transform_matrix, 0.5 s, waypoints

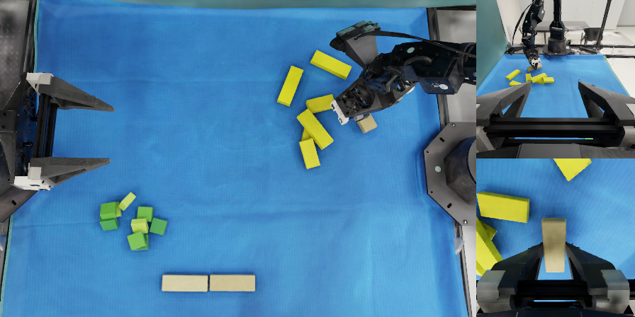R 128 -256 27, -1 -2 -100, 44 -90 1, 28. L 0 181 278, 0 -99 -10, -100 -1 1, 68. Camera -158 8 801, 23 -2 -97, 0 -100 2
right matrix: 0.898 0.441 -0.012 0.128 0.440 -0.898 -0.019 -0.256 -0.019 0.012 -1.000 0.027; gripper: 0.028
left matrix: 0.011 -1.000 0.004 0.000 -0.103 -0.005 -0.995 0.181 0.995 0.010 -0.103 0.278; gripper: 0.068

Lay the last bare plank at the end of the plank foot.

right matrix: 0.756 0.655 -0.003 0.056 0.655 -0.756 -0.010 -0.220 -0.009 0.006 -1.000 0.067; gripper: 0.015
left matrix: 0.012 -1.000 0.004 0.000 -0.101 -0.005 -0.995 0.181 0.995 0.012 -0.101 0.278
